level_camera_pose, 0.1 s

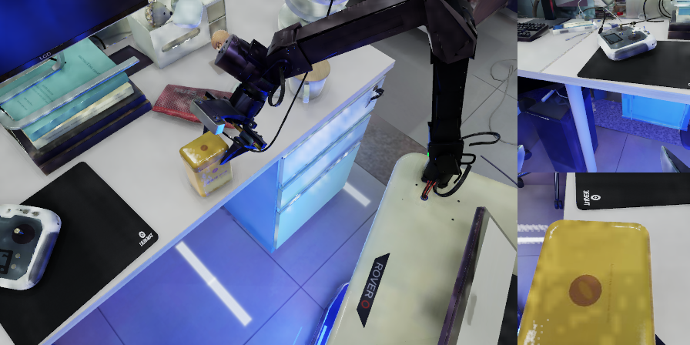R -86 620 439, -56 68 -48, -66 -2 75, 58. L -98 603 16, -90 19 40, 42 8 90, 87. Camera 724, 0 85 53, 100 0 0
R479655360444568452434498575058 L476651254410519540542508590087

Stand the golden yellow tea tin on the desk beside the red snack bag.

R479655358445566448432501573016
